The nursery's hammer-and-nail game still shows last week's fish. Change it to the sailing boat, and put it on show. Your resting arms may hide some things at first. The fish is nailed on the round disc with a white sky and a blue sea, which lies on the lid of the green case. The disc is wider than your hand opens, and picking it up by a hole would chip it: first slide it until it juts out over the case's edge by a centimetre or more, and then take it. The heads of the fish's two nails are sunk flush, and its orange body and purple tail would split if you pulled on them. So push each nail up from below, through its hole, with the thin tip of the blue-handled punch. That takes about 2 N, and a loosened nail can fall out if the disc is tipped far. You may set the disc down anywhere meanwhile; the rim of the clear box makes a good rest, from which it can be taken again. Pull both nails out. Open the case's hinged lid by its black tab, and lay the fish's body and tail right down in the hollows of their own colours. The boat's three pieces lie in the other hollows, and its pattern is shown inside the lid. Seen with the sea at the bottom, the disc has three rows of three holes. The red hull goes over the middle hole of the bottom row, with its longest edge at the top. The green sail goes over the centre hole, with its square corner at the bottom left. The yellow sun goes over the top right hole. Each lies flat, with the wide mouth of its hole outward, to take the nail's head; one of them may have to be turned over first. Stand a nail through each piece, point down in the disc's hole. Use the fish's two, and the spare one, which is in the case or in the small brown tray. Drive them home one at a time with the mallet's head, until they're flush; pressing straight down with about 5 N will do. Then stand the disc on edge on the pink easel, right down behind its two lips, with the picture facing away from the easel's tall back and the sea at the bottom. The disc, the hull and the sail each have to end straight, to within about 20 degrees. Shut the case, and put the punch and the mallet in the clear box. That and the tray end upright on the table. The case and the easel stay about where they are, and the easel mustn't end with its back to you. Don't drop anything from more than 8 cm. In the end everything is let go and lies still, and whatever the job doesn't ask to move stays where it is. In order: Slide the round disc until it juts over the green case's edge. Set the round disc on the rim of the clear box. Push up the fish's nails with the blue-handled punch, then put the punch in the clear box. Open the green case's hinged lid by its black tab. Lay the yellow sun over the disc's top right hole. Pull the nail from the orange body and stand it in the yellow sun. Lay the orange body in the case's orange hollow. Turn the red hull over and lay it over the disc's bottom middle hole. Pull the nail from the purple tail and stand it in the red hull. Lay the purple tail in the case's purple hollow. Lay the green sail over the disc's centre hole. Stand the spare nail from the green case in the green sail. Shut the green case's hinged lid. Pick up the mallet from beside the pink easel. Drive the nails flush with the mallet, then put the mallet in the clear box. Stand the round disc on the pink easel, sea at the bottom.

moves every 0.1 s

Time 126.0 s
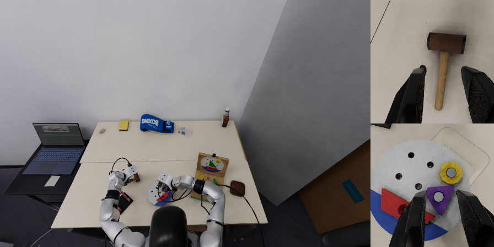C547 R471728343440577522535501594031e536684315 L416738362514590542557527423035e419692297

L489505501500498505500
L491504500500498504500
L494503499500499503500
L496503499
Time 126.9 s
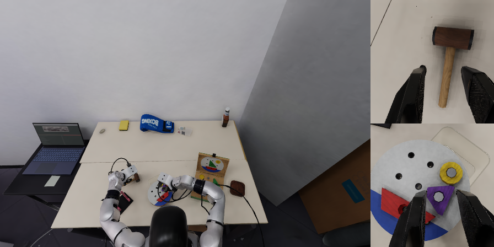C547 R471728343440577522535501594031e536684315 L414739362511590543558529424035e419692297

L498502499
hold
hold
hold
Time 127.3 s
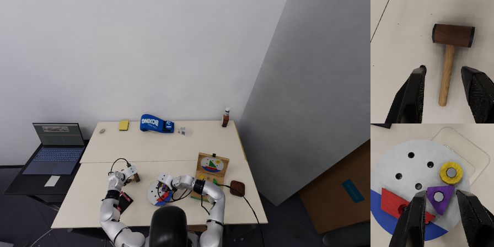C547 R471728343440577522535501594031e536685315 L414740362510590542558530424035e419692297

hold
R500504497
R500508495499500499500
R500508496
R500508497
R501509498
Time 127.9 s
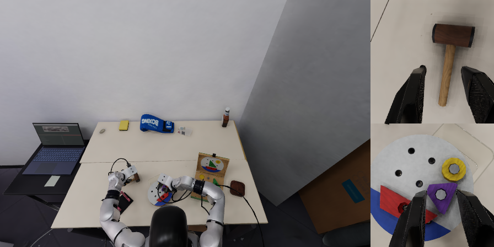C547 R471730342441578521536501593031e535685315 L414740362510590542558529424035e419692297

R501509499500501500500
R500508500
R499507500
R499505501501501501500
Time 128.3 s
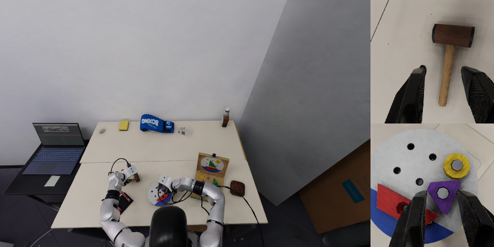C547 R471732341442578522536501593031e536687315 L414740362510590542558529424035e419692297

R499504502
R500502501
hold
hold
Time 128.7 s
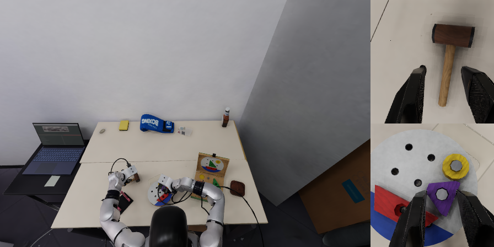C547 R471733342441578523537501593031e536687315 L414740362510590542558529424035e419692297

hold
hold
hold
hold
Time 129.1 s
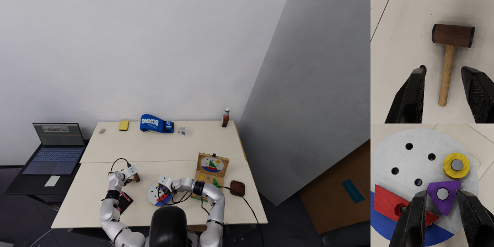C547 R471733342441578523537501593031e536688315 L414740362510590542558529424035e419692297

R500500501500500500470
R500500501500500500470
R500500500500500500484
R500500500500500500489
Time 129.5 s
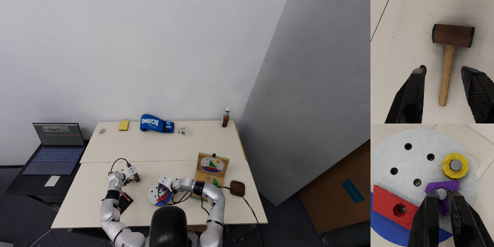C547 R471733342441578523537501593011e536688315 L414740362510590542558529424035e419692297

R500500500500500500490
R500500500500499500490
hold
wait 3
R498500499
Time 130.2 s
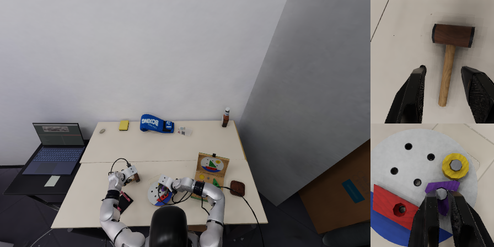C547 R471733342441577523537500593008e536688315 L414740362510590542558529424035e419692297

R497499498501499499490
R498500496
R499501496501499498500
R500501497501499498500
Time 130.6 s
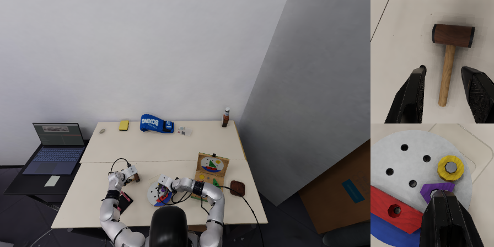C547 R471733343442577525537498593000e535687315 L414740362510590542558529424035e419692297

R501501498501500497500
R500499499
R499497499501500499500
R499495499
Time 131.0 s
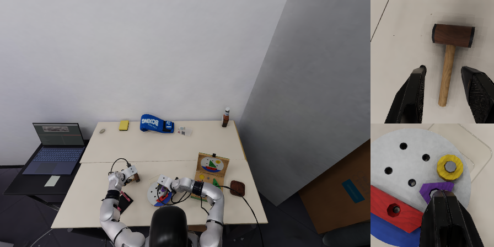C547 R471733343443578526537496593000e535687315 L414740362510590542558529424035e419692297

R499494500
R500490500
R500487500
R500486499
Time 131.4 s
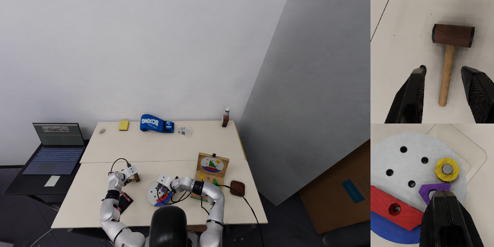C547 R471730343444578526537495593000e535685315 L414740362510590542558529424035e419692297

R498487498
R499491497499500500500
R500495497
R500497498
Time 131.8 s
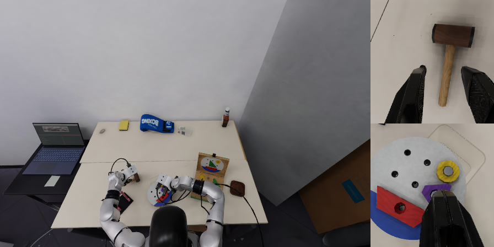C547 R471728342444579526537496593000e535684315 L414740362510590542558529424035e419692297

R499497499
R499498499
R499497499
R499497499
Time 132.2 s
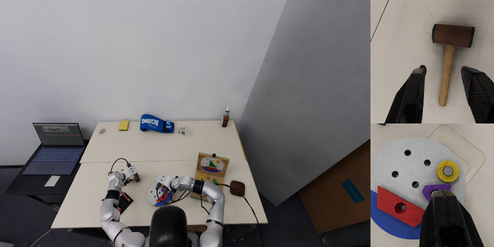C547 R471728342444579526537496593000e535684315 L414740362510590542558529424035e419692297

R500498499
hold
hold
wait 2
R500494501
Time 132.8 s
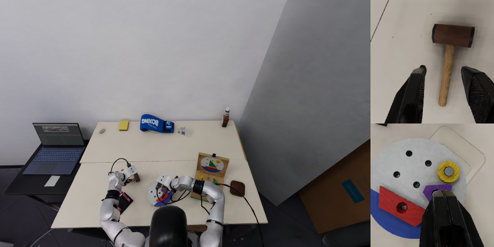C547 R471727342443578526537496593000e535683315 L414740362510590542558529424035e419692297

R499489501500499500500
R499486494499497500500
R500486486498495500500
R500493478497492500500
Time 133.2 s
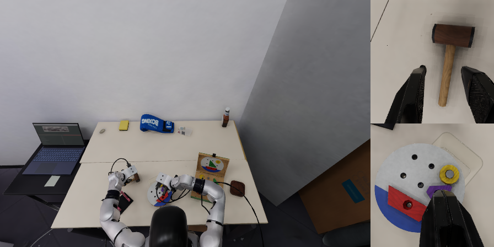C547 R471722340443578523533496594000e535681315 L414740362510590542558529424035e419692297

R499500475496491499500
R499504476496492499500
R499505480496494499500e500508500
R500503488498496499500e500509500
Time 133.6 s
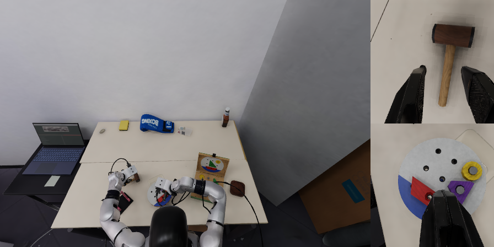C547 R470723332441580515525500597000e536681315 L414740362510590542558529424035e419692297

R500505492
R500506495500498500500
R499508493
R499508494499498500500
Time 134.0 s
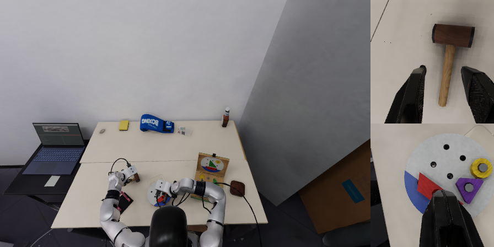C547 R470724330442580513522501597000e536683315 L414740362510590542558529424035e419692297

R498508493
R498506495
R499506498
R499505501500499501500
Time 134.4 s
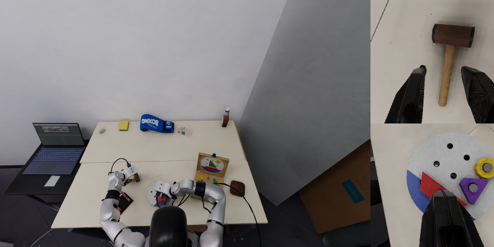C547 R470725329441580512521500598000e536684315 L414740362510590542558529424035e419692297

R499505500
R499504501
R500504500
R500504500
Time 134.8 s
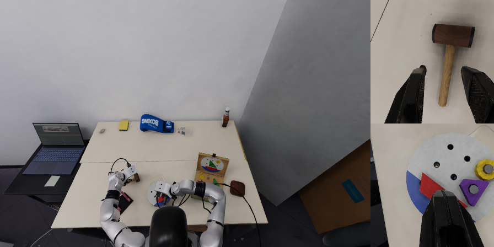C547 R470725329441579512521500598000e537685315 L414740362510590542558529424035e419692297

R500503500
R500503499
R500502499
hold
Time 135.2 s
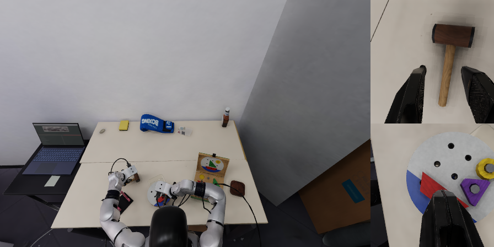C547 R470726329441580512521501598000e536685315 L414740362510590542558529424035e419692297

hold
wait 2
R500501503500499497514
R500502506499498494506
R501502514499497488506
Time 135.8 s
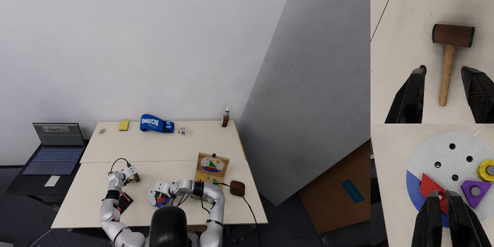C547 R469726330443582510518501598007e534684315 L414740362510590542558529424035e419692297

R503503520498496485500
R504503516499497488500
R507504517499498488509
R506503515499498489508
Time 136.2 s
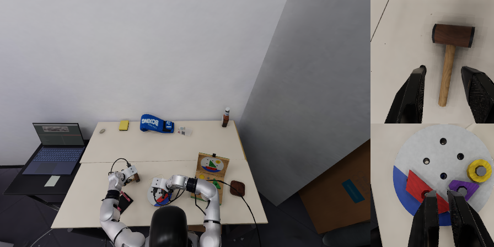C547 R469727334455589505513501599013e527678316 L414740362510590542558529424035e419692297

R505501517499498488505
R506502516499499490500
R505501511500499494500
R505502510500500495500
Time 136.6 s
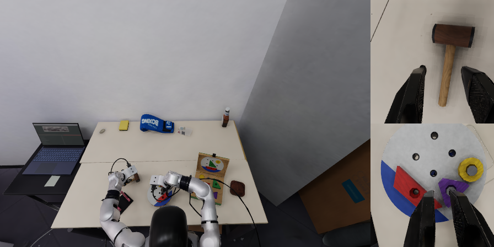C547 R470728338464593502510502599016e520675316 L414740362510590542558529424035e419692297

R504503509500499495500
R504503511500499494500
R504503510500499494500
R503501509501500496500
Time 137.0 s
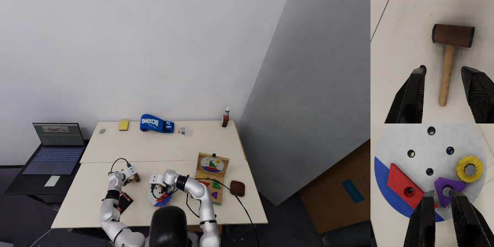C547 R470730339469595499508503600016e516675315 L414740362510590542558529424035e419692297

R503500508
R503498506
R502498504
R502498503
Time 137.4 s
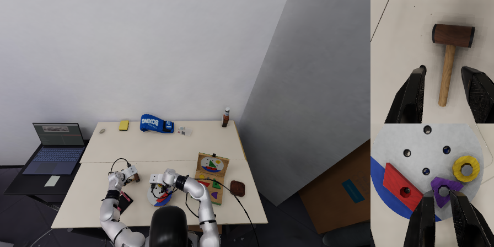C547 R470730340469595500508503600016e515675315 L414740362510590542558529424035e419692297

R502498503
R502499503
R502499502
R501499502
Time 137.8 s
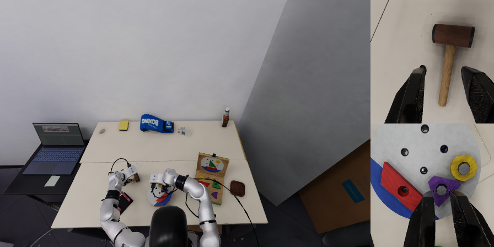C547 R470729341470595501508502600016e515675315 L414740362510590542558529424035e419692297

hold
hold
hold
hold
R501502499500500500505
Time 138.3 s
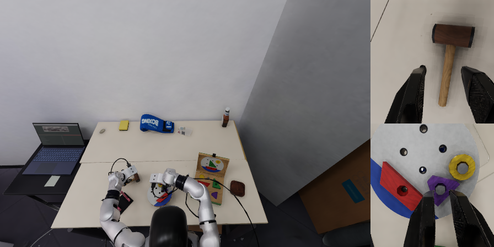C547 R470729341470595501509502600017e515675315 L414740362510590542558529424035e419692297

R501504499499500500505
R501505498499500500505
R501506499
R500507499
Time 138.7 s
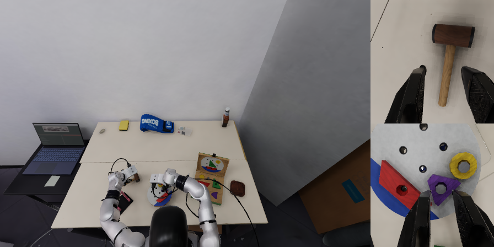C547 R471730341470595501509502600022e516675315 L414740362510590542558529424035e419692297

R500508499
R500509499
R500509499
R499508499
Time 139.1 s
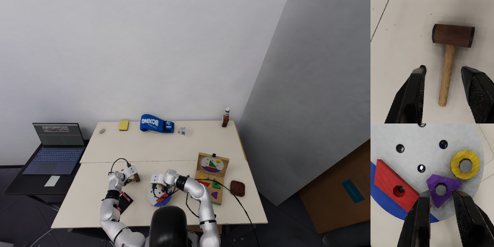C547 R471732341470595501509502600022e516676315 L414740362510590542558529424035e419692297

R499507499
R499505500
R500504500
R499503500500499500500
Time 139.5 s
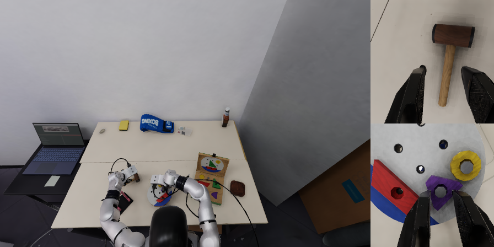C547 R471733341470595501509502600022e516677315 L414740362510590542558529424035e419692297

R499503499
R500503499
R499502499
R500502499
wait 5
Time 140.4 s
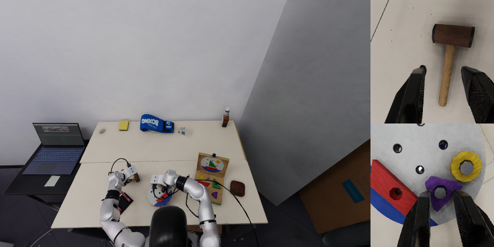C547 R471734342470595501508502600022e515677315 L414740362510590542558529424035e419692297

R500500499
R499500498
R499500498
hold
R500499498
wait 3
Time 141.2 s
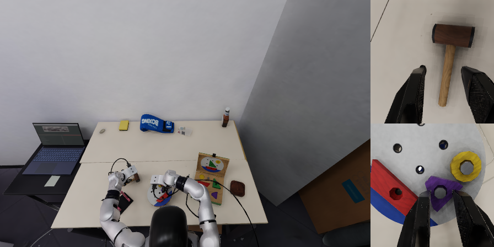C547 R471734341470596501508501600022e516677315 L414740362510590542558529424035e419692297

hold
hold
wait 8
R500499501501500500478
R500499501501500500478
